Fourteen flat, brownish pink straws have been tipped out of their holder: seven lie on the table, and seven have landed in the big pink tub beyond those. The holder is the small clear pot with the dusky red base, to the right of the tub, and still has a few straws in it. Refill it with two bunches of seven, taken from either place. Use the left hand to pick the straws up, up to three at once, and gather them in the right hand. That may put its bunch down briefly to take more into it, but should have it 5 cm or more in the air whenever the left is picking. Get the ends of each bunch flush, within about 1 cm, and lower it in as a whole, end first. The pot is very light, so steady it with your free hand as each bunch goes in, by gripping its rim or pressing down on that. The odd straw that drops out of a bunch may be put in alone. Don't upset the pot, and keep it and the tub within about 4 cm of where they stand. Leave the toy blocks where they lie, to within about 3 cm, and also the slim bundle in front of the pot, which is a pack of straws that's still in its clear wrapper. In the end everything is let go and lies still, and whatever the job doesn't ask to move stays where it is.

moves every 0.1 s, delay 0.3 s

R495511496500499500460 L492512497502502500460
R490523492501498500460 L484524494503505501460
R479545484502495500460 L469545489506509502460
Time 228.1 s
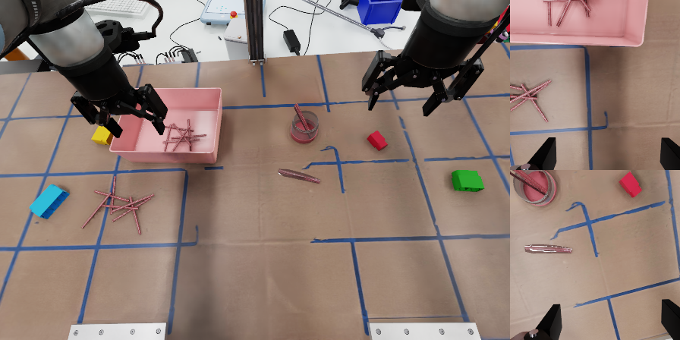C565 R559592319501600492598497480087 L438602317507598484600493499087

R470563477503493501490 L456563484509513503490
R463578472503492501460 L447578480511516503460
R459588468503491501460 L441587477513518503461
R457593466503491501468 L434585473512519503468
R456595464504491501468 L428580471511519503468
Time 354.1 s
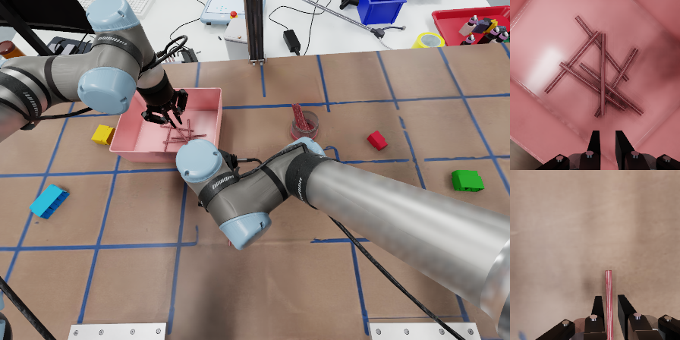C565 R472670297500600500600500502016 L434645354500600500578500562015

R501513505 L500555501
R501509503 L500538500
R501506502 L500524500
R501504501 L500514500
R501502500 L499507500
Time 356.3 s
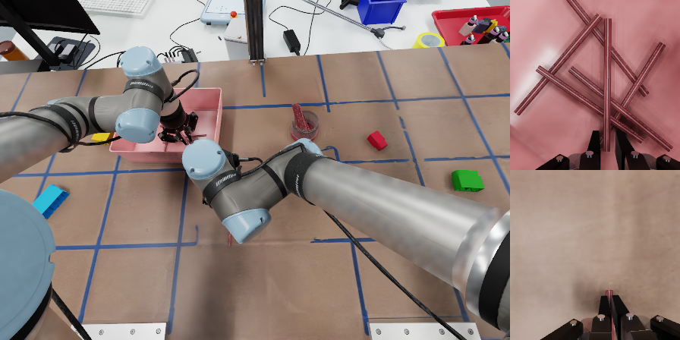C565 R472674300501600500600499502005 L434670355500600500578500562015

R540456497 L501503500
R538463497 L500502500
R527475498
R517484499
R510491499
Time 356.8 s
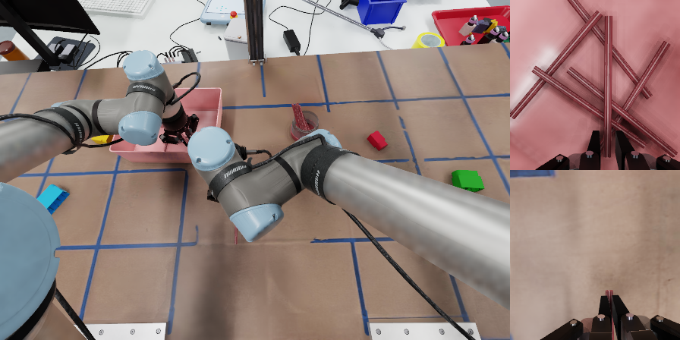C565 R480662299501600500600499502005 L434671355500600500578500562015

R505496500
R503498500
hold
hold
hold
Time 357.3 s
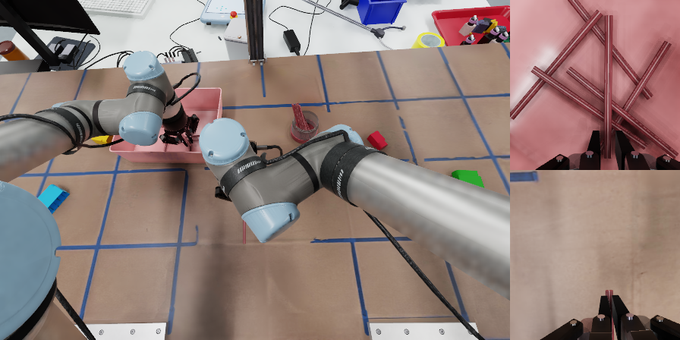C565 R484659299500600500600500502005 L434672355500600500578500562015

hold
hold
R512500499 L500500500500500500488
R524499498 L500500500500500500488
R549498497 L500500500500500500488
R570497496
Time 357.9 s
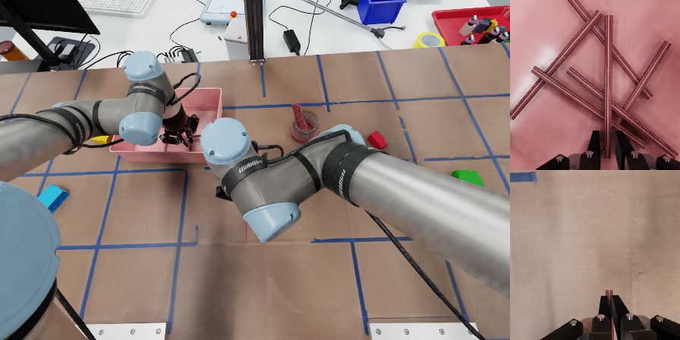C565 R485659299500600500600500502005 L434672355500600500578500562015

R587496495 L501493500
R597496494 L501487500
R596496494 L500467500
R591496494 L500447501
R574497494 L500430501
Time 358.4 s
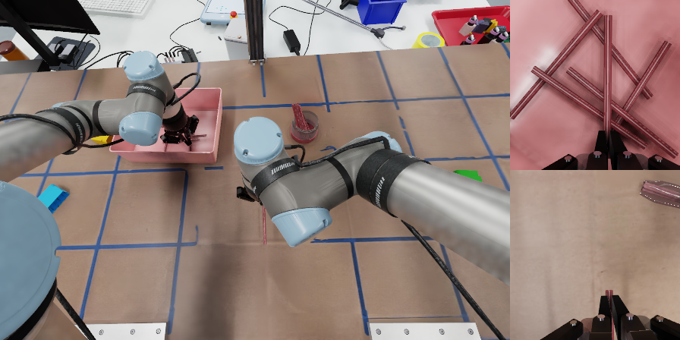C565 R503658298500600500600500502005 L434672354500600499578500562005

R557498495 L500419501
R537498497 L500426501
R522499498 L500437500
R511499499 L501456500
R505500500 L501472500
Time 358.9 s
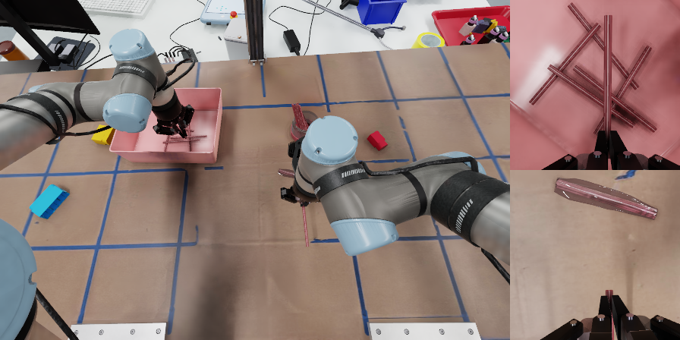C565 R526657297500600500600500502005 L434657354500600499578500562005

R502500500 L501484501
L501491501
L500494501
L500496501
L500498501
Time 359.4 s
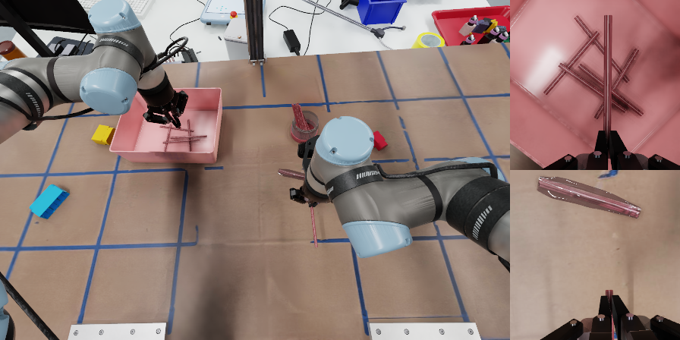C565 R530656296500600500600500502005 L434645354500600499578500562005

hold
hold
hold
hold
L506501486500503500495
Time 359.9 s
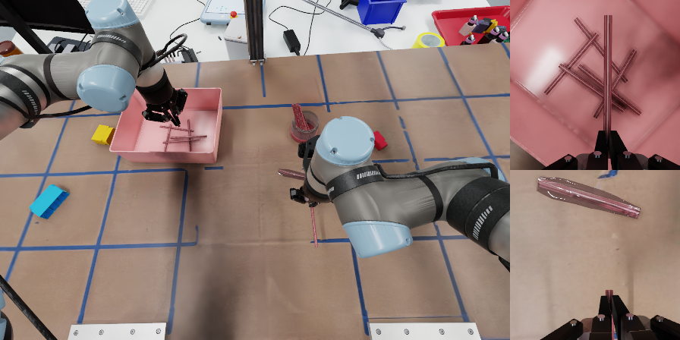C565 R530656296500600500600500502005 L434643355500600500578500562005

L513501473500506500495
L525501447501511501495
L535501426501515501495
L542501410502519501495
L547501400502521501495
L549501394502522501495
L550501392502522501495
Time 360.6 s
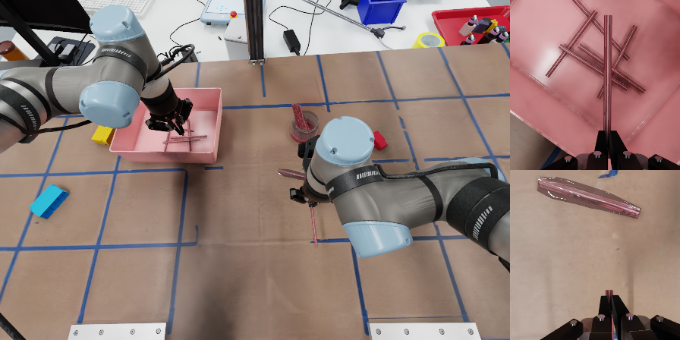C565 R530656296500600500600500502005 L440643344500600501583500556005

L549507393502522501495
L548513395502523501495
L544532402503523501495
L541550409503523501495
L537563416503522501495
